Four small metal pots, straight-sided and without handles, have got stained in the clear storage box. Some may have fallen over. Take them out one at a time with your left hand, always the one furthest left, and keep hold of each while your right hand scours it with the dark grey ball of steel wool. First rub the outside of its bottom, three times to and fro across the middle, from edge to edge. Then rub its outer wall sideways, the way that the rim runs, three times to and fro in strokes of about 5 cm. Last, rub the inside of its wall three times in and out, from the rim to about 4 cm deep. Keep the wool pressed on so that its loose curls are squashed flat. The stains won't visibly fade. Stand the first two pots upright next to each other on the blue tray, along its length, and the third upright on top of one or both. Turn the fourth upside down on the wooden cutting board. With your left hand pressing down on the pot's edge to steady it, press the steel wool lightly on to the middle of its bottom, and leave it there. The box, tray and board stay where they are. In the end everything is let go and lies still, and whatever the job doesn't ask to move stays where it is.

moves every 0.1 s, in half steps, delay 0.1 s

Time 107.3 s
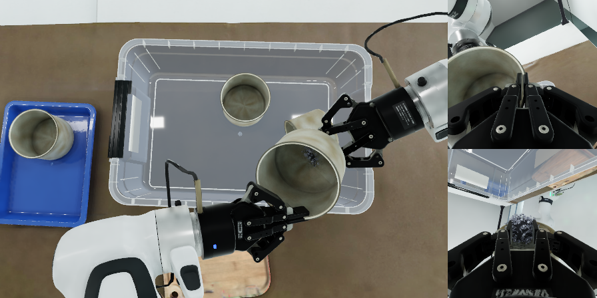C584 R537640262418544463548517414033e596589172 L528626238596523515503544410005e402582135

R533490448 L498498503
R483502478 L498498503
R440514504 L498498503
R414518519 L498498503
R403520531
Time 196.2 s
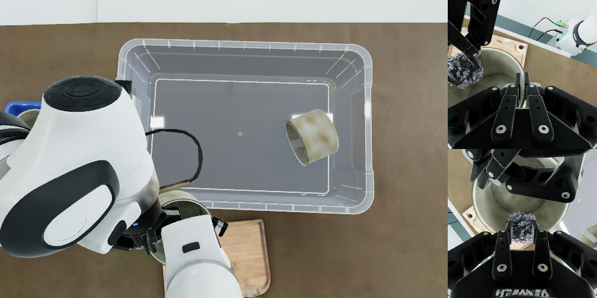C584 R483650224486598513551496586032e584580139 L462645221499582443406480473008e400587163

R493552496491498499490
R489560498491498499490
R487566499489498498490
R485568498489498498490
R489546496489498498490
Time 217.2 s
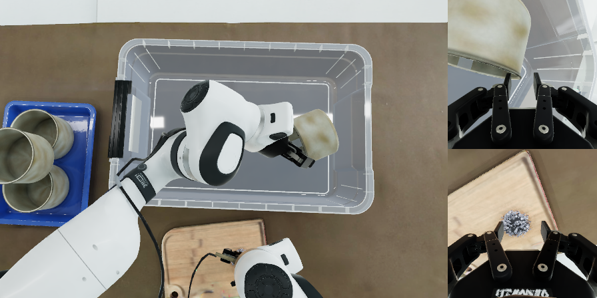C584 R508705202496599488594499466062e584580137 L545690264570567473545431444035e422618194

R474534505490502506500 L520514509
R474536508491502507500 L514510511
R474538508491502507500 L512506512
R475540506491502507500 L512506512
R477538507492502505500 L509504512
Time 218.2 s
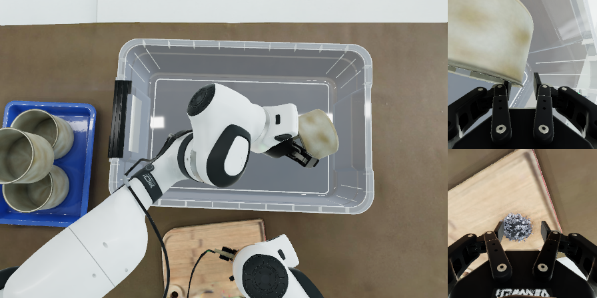C584 R507710202496599486594499466062e583581142 L548692265570567475545431444035e424620194

R482522503494502503500
R485518503494500503500
R487510502494500503500
R490502501
R494496499
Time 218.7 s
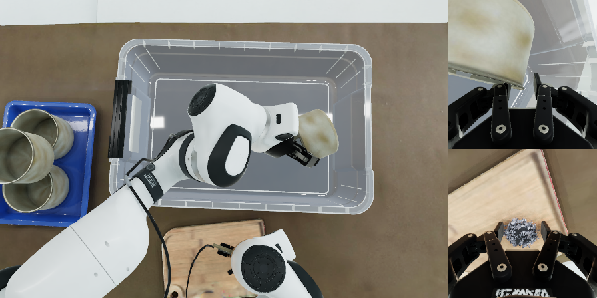C584 R506713203494598483594500465062e581582146 L548692265570567475546431444035e424620195

R498494496
R501494494
R504494493
R506494497
R508494498
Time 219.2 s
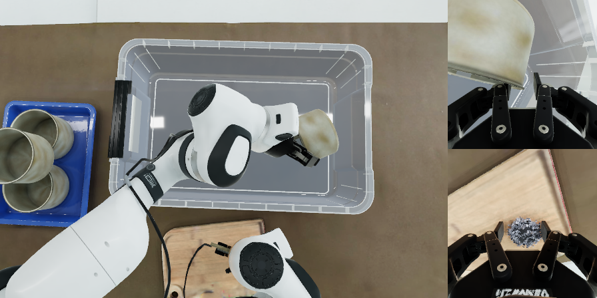C584 R504713203493598483594500465062e581582147 L548692265570567475546431444035e424620195

R508496498
R506496497
R506496497
R506496497
R506494497
R505494499
R504496498
R504498498
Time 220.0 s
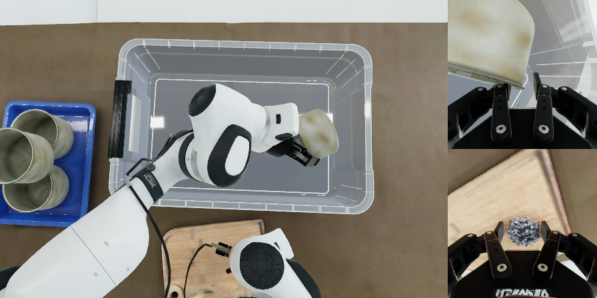C584 R505712203494598483594500465062e581582147 L548692265570567475546431444035e424620195

R504502498
R504504498
hold
hold
hold
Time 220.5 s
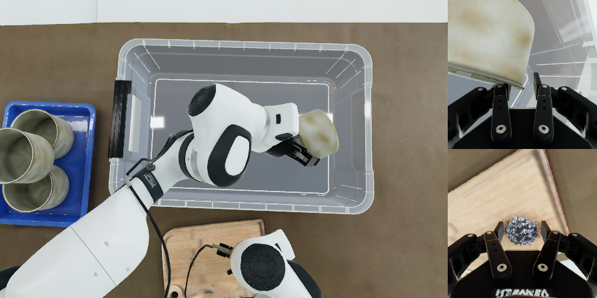C584 R505713202494598483594500465062e581582146 L548692265570567475546431444035e424620195

hold
hold
R497500501502500501460 L498498499500500500465
R497500498502500501460 L499498497500500500465
R497500498502500501460 L499494497500500500467
R497500498502500501460 L499492497500500500483
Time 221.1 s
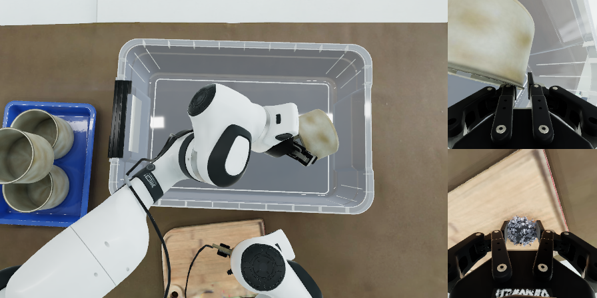C584 R505712202494598483594500465040e581582146 L548692265570567475546431444013e424620194

R497502498502500501467 L500482496500500500490
R497502498502500501467 L501474494497500501491
R497502498500500500467 L503462490497500501491
L504452489
L507442488
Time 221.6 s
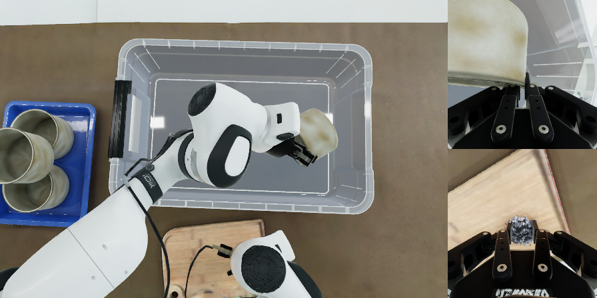C584 R505713202494598483594500465033e581582146 L548689265570567475546431445008e424619194

L509434489
R498496499 L508436491497492498492
R498492499 L506442494491484499492
R500476500 L505444496485470498492
R502460501 L502444497479460497492
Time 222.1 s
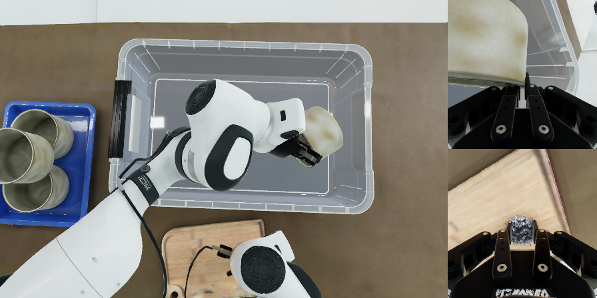C584 R505712202493598483594500465033e582582145 L549681264571567477549430449008e423615192

R508436507 L496442495475454495492
R513416510 L491438492473450491492
R522404525 L482440494471450490492
R534402536 L474442496471452490492
R531426534 L474458494479464492492
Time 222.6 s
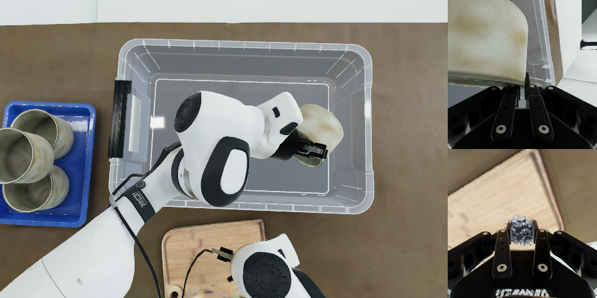C584 R506702203494599484594501465033e584581139 L549672266577562488558423476008e421609187

R537432540 L472460497477466491492
R541436545 L473458498475462487492
R535448539 L479464497478468490492
R541444545 L476460497477468488492
R545438550 L476456497474464485492
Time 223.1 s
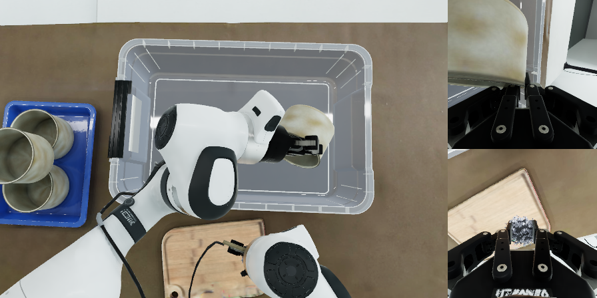C584 R512690209493599485593501464033e587580134 L545666267581558496558419500008e418603182

R538448541 L480460498479470488492
R546442548498500499490 L477460496478470487492
R550440553 L474456496472466484492
R545450545 L479462497479472485492
R551446551498504499490 L476462497477470484492
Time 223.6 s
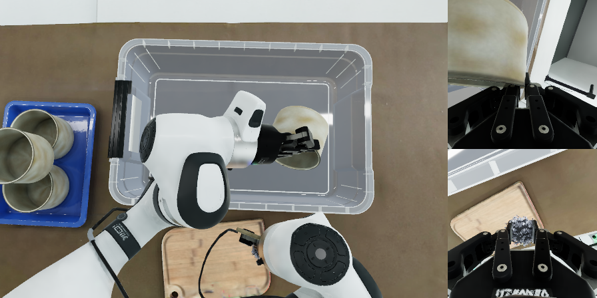C584 R517681216491598484593503463033e589580133 L542660269585552504550416522008e415599178

R558444555499508502490 L473458498473468482492
R551454547499506502490 L479464497477472484492
R554448550497510505490 L474462496475472483492
R555444553497516510490 L473458498470468480492
R545452543495514509490 L476464497475474483492
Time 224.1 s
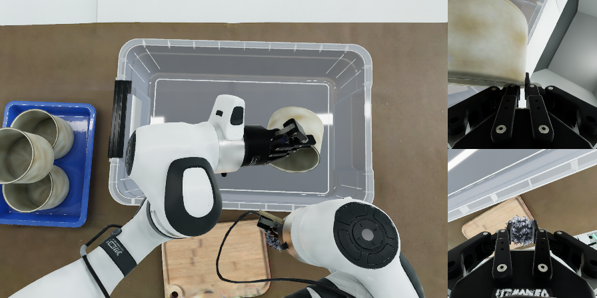C584 R525672225486598486590506456033e591579132 L538655271589544512535418544008e413596175

R549448547496518511490 L474462496473474482492
R549446550495520513490 L472458500471472478492
R541456541494516510490 L476464497476476481492
R548452545493518512490 L474462496474474480492
R549446550492520514490 L473460498469472477492
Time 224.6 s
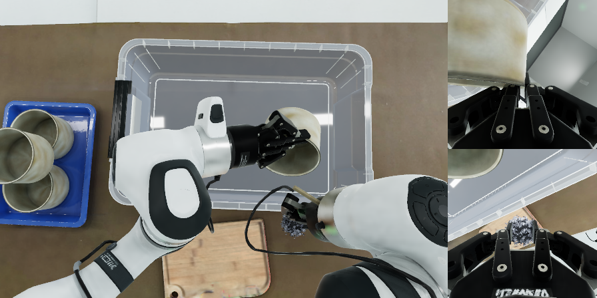C584 R532664232478597487584512446033e592579131 L535650273591538518521422560008e411593172

R543456542493516512490 L477466496474478480492
R549452547492518514490 L474462496474478478492
R550450553491520515490 L472458500469476474492
R542460543491516511490 L476464497476480479492
R547456551490518513490 L474462496472480477492
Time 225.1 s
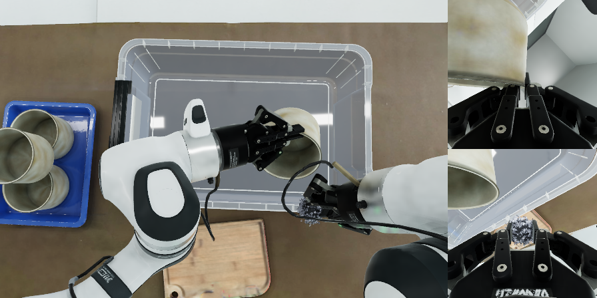C584 R538656240467594489574519436033e593579132 L531645275592530525502432574008e409591169

R547454558487520513490 L474458496468478472492
R539466551488516512490 L478464494474484478492
R543464560486518512490 L475460495473484475492
R545464569485522514490 L474454496469482470492
R537474559484518511490 L479460492474486473492
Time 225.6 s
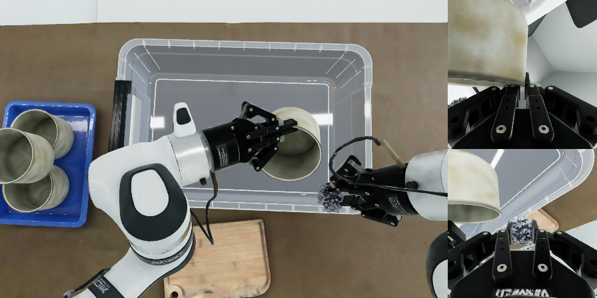C584 R545647246457590492565524428033e594579134 L527641277592523531485446583008e407590167

R544470568483518513490 L476458493473488470492
R545466573482520515490 L474454494469486466492
R540474563484516511490 L478460494475490471492
R544470570483518513490 L475456495472490469492
R547466574480520514490 L474452496469488466492
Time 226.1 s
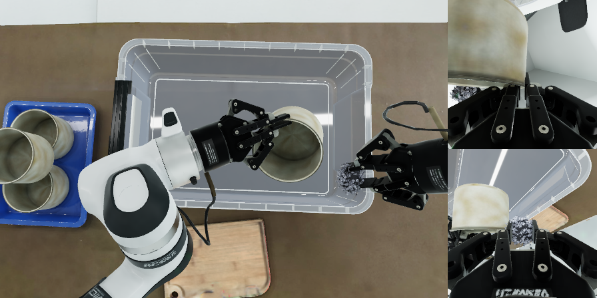C584 R551639254448585493553526420033e596580140 L524636278592514536471464589008e406589165

R539474565482516510490 L478458494476490470492
R543472572481516512490 L475456495473490468492
R544470579479518516490 L473454495470490464492
R538480569481516512490 L478458494476492470492
R534482580480516514490 L473456495474494466492
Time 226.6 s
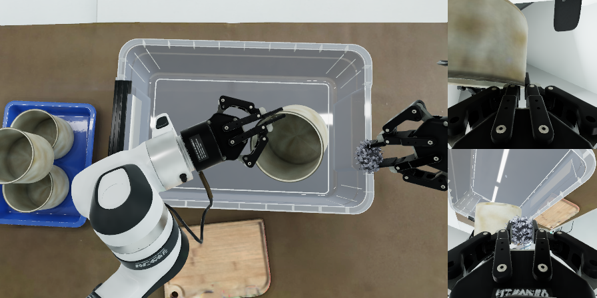C584 R556631263438579494541525412033e597581148 L520631280592505539462486591008e404588163

R525484591477518515490 L470450499470494461492
R496506586475520518490 L468448500466494459492
R470530578475520518490 L467450501468494460492
R453554556474518517490 L470456499474494466492
R448562541476518516490 L475462495481494473492
